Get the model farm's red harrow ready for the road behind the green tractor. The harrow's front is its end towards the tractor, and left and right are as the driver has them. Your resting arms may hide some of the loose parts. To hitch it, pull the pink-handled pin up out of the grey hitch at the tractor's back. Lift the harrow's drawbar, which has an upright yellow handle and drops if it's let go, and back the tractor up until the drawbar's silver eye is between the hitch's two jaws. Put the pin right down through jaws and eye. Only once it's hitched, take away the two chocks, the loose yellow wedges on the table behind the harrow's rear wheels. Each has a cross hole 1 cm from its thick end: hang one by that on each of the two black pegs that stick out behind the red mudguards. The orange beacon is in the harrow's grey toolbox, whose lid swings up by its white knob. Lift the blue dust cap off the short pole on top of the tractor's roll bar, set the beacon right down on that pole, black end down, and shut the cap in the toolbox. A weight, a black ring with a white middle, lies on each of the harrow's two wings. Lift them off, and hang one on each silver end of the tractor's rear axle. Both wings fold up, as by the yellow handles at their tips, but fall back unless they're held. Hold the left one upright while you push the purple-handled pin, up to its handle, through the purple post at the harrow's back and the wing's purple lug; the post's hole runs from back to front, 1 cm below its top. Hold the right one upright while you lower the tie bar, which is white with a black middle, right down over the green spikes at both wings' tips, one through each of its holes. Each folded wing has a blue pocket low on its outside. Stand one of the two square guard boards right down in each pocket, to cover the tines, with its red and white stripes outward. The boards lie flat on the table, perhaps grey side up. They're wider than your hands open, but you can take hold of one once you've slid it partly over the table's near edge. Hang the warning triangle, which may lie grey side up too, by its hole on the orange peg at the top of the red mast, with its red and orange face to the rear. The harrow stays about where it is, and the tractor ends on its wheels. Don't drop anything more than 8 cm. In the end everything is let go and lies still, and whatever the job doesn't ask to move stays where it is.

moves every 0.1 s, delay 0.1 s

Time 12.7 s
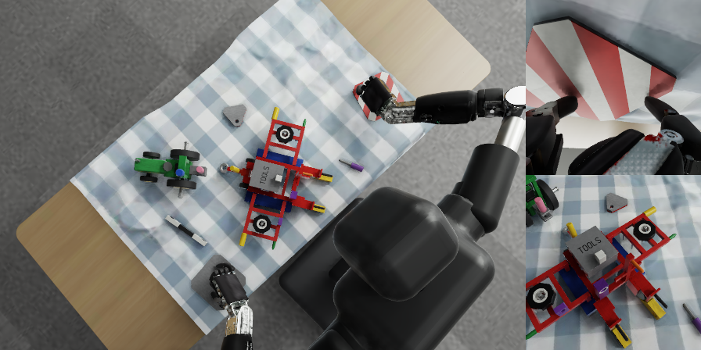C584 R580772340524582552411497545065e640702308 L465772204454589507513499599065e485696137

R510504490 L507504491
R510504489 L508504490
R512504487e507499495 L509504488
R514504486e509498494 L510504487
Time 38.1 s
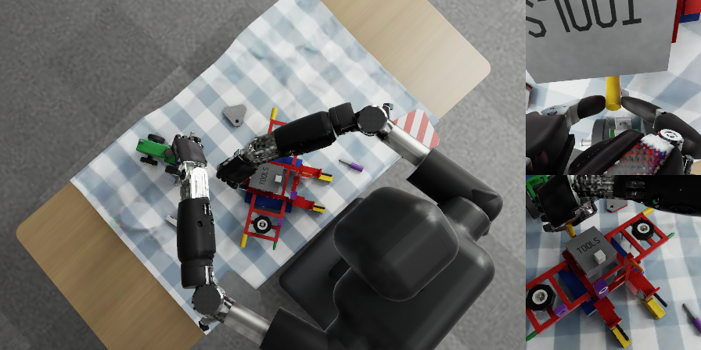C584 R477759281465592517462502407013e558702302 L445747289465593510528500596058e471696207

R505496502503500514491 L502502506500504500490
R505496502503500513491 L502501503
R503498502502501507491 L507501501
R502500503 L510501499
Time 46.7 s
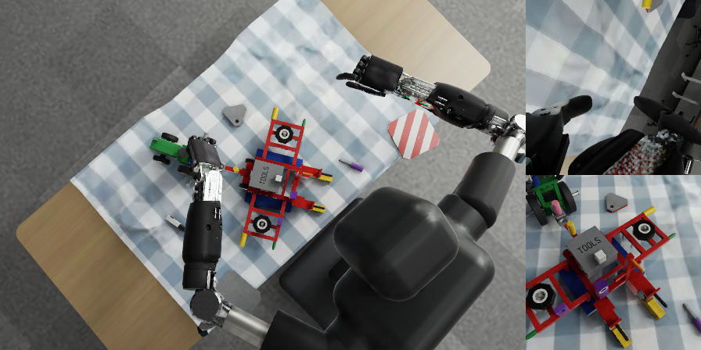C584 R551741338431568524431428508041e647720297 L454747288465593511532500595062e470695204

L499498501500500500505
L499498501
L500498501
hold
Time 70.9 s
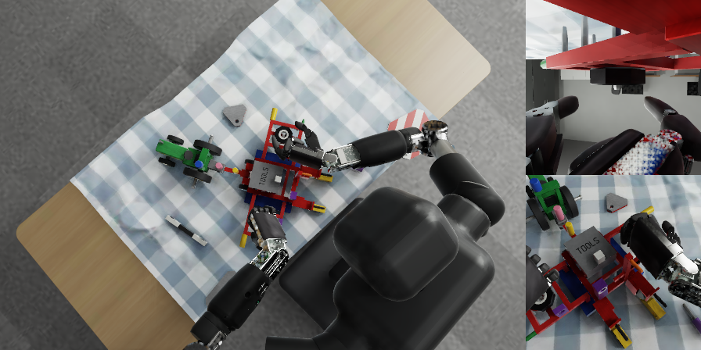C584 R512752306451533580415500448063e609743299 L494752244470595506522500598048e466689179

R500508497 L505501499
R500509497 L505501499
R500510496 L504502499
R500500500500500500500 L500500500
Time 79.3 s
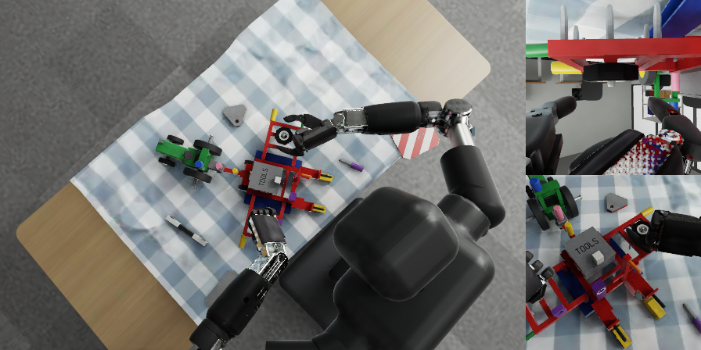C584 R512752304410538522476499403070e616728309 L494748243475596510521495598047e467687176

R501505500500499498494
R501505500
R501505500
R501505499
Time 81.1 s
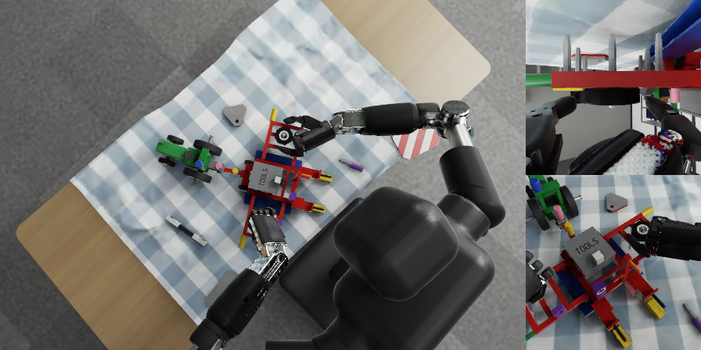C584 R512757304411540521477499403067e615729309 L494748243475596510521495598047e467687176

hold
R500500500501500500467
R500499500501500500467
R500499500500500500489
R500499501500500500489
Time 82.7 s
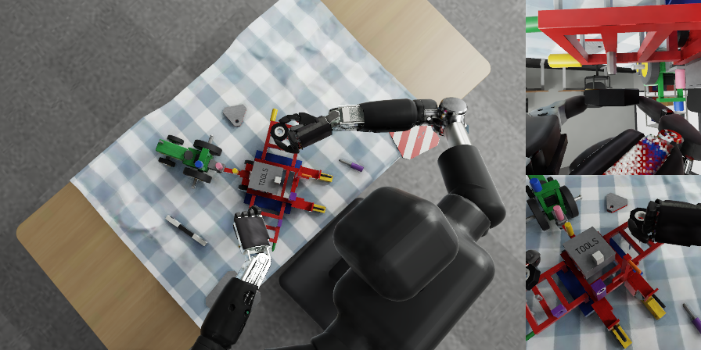C584 R508748305412543522474497403047e611728310 L487748245489597523510478597047e468688166

R487501503495504498490 L494502501503498495490
R485500504495504498490 L493502501504497495490
R485500504495503498490 L493502501503497495490
R486501504495503498490 L493501501503497496490
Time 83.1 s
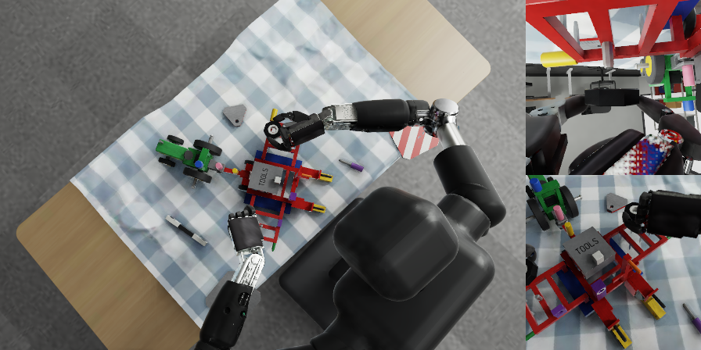C584 R503749307415547523469491405047e607730310 L485748246495596528505472596047e469690163

R487500503496503498490 L494501502503498496490
R487500503494505498490 L492502502505497495490
R485501503491506498490 L489502503506496493490
R485502502491505498490 L488503502506496492490
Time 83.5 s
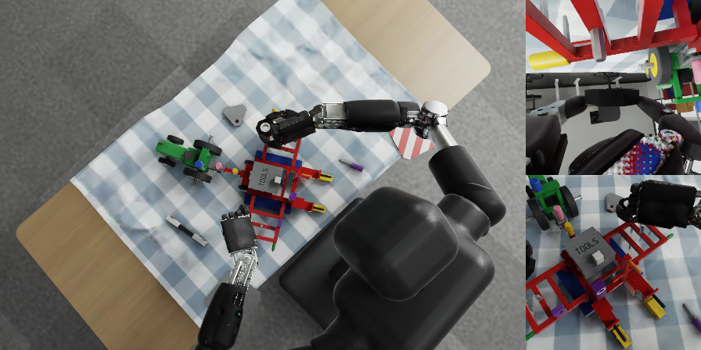C584 R497750308418553524462483409047e601732309 L482748247501594535499465594047e470691161

R488501502493504499490 L490503502505497495490
R490500502492505499490 L490504502505496494490
R489501502490506498490 L489503504506495492490
R488501501490506498490 L487505505507495492490
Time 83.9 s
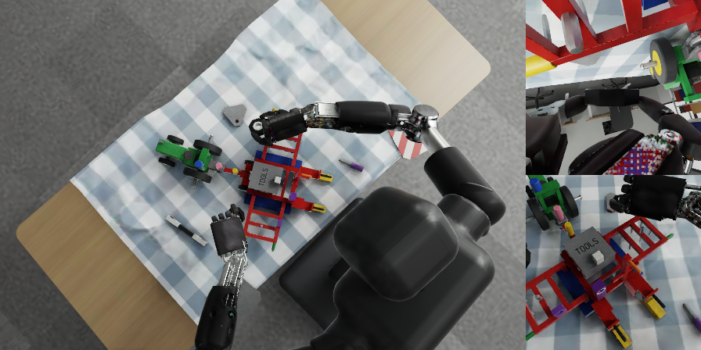C584 R493750309421557524456475414047e597733307 L478749248507591542491459591047e471693160

R492500500494504499490 L492504503504497495490
R493500500494504499490 L493504503504497495490
R492501501491505498490 L491504505506497493490
R491500500490505499490 L488506505507496492490
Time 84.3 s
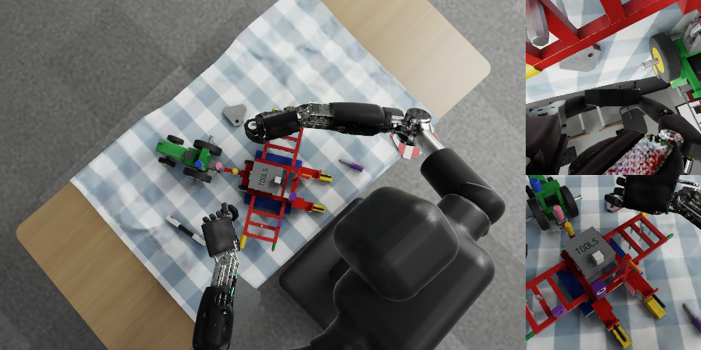C584 R490751310424562522449467420047e593735305 L473750250512586550483453586047e471695159

R493500500493504499490 L491504504505496494490
R493500500493504499490 L491505504505496494490
R493500500491505499490 L490505505506496493490
R492500500491506499490 L488507504506496493490
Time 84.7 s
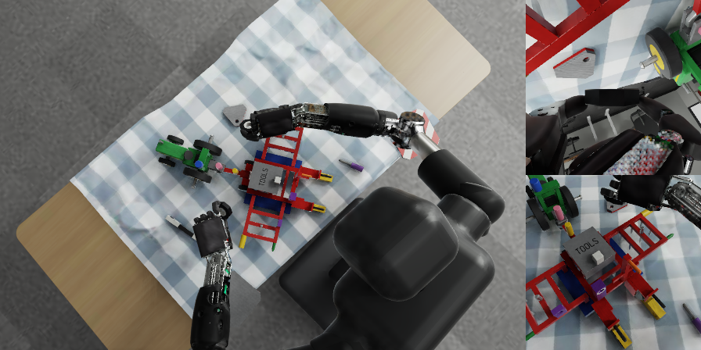C584 R487751310427566519443458430047e589737303 L468752252517579559472447580047e472699159

R494500500493504499490 L491505504505497494490
R494500500492504499490 L492505504505496494490
R493501500491505499490 L490505505507496493490
R491501499490506499490 L489507505508495492490
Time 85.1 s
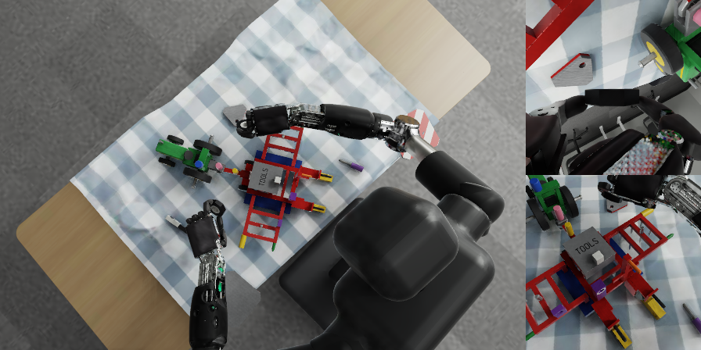C584 R485751310430569517438452438047e586738301 L464754253520573565464444574047e472703160

R494501500493504499490 L492506504505496494490e504514501
R494501500493504499490 L493506504505497494490
R492502501490506499490 L490506505507496493490
R491502500489506499490 L489507505508494492490
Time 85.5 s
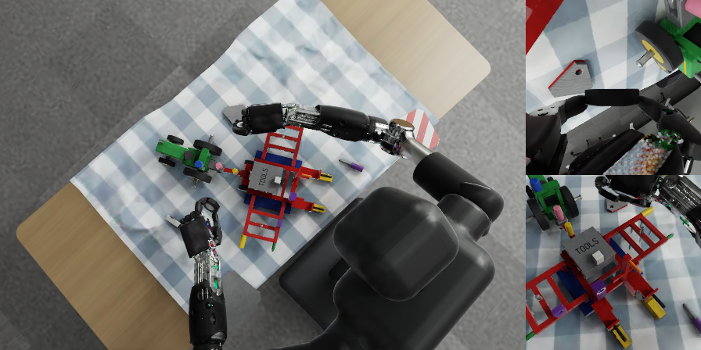C584 R482752311433573513432445451047e583739299 L460757255522564574453441566047e474709160

R494501500493504500490 L493505504505496495490
R493502500493504500490 L493506503505497495490
R492504500490505499490 L491505505507496493490
R491504500489506499490 L489508505508494492490
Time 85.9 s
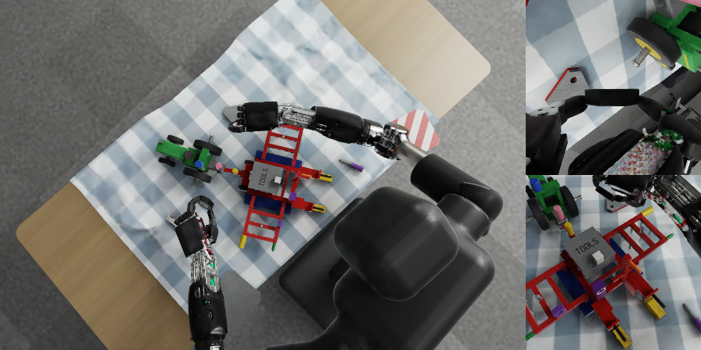C584 R479753311434575509429442461047e580739297 L456758256522557579445440558047e475713162

R494502500494504499490 L494505503505497495490
R493502500493503499490 L495505503505497495490
R491504501490505500490 L491506505508495493490
R490505500489506499490 L490508505508494492490
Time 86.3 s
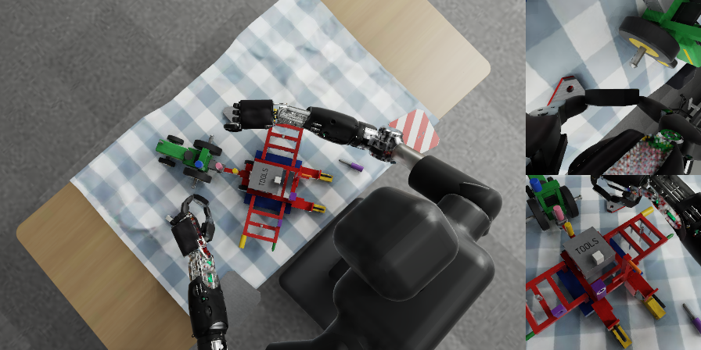C584 R477755312435576504426439473047e576739295 L453760258521547586437440549047e476717164

R490507500488506499490 L490508505508494492490
R489507501488506500490 L490508506509494492490
R490507501489506499490 L491508506508495492490
R490506500490505499490 L494506507506496494490
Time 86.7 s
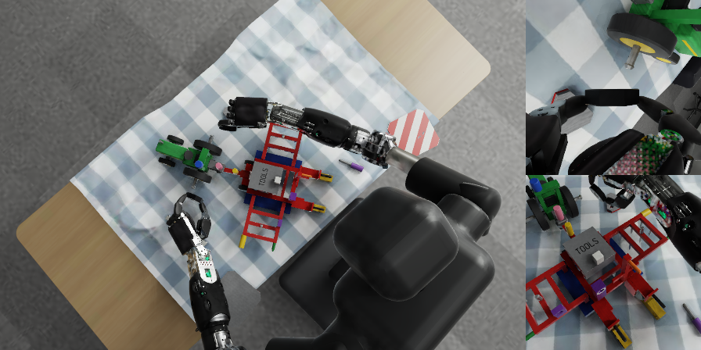C584 R472758312437577496423437492047e571738292 L448764260518533593426443535047e478723168

R491507500490505500490 L497503510505497495490
R491507500491504500490 L498502511505498496490
R492506500492504500490 L498501510504498497490
R493504500493503500490 L499500506503499498490
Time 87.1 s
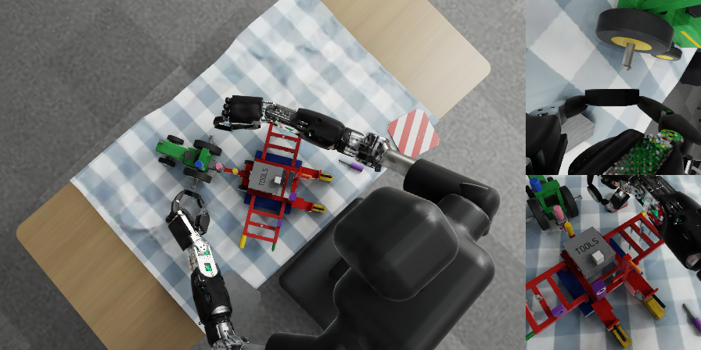C584 R469761313437577491423437504047e567737291 L446766262516527595422445529047e480727171

R494505500493503500490 L501499503
R494504499494503500490
R494503499495503500490
R494502499495502500490
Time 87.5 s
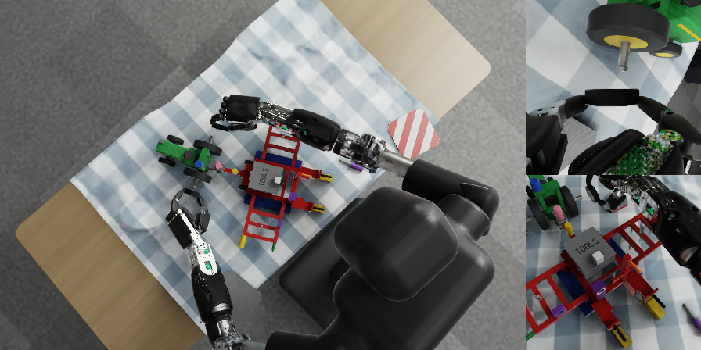C584 R467763313437576487423438513047e564735290 L446766263516526595421445528047e480727172

R495503499495502500490
R496503499496502500490
R497501499
R497500498498500500490
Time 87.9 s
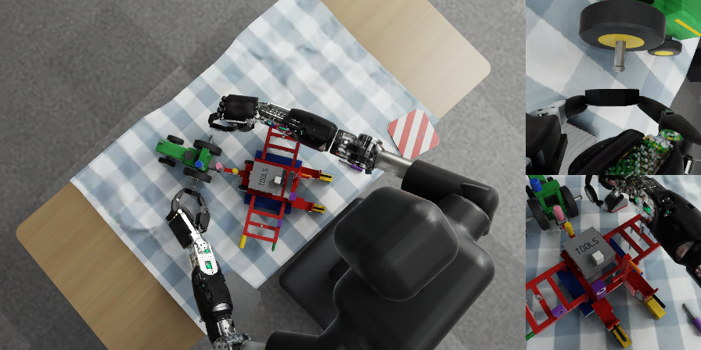C584 R466764313436576484423439519047e561733289 L446766263516525595421446528047e480727172

R497501497498500500490
R496501496498501500490
R496501496497501500490
R496501496
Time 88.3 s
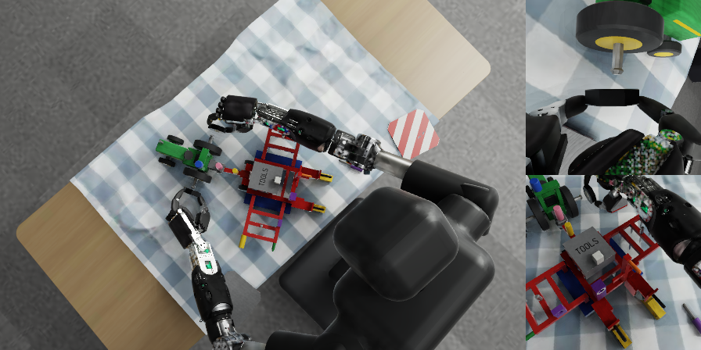C584 R465764313437575483423440521047e560732289 L446766263516525595421446528047e480727172

R497501497498501500490
R497501497497501500490
R497502497497501500490
R496501496
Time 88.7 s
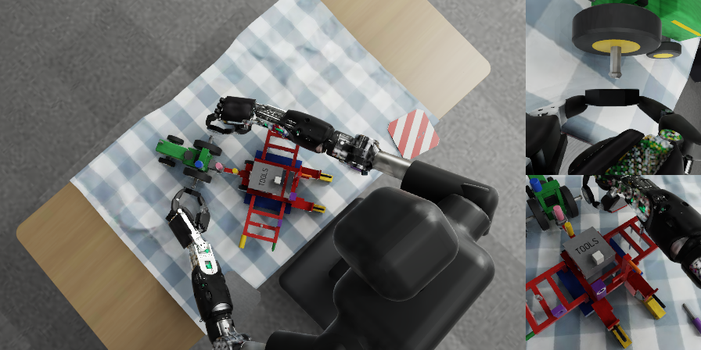C584 R464765312437575481423441524047e558731288 L446766263516525595421445528047e480727172

R496501496498501500490
R497500497
R499500498
hold
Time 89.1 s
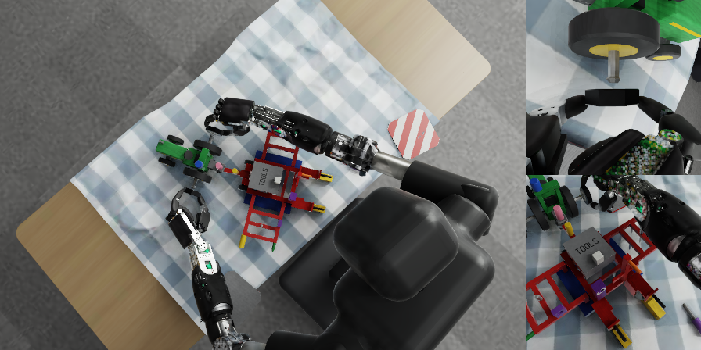C584 R463765311436575481423441526047e557730288 L446766263516525595421445528047e480727172

hold
hold
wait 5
R498500498 L499500503499499500490
R496500497499501500490 L499500505499498501490
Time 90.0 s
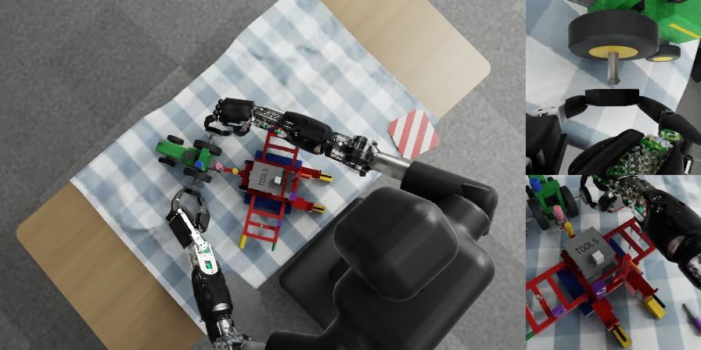C584 R463766311436575480423442526047e557730287 L446765264516525595421446528047e480727172

R497499498 L500500504
R498498497 L501501503
R498499495 L501501504
R498500494 L502501505
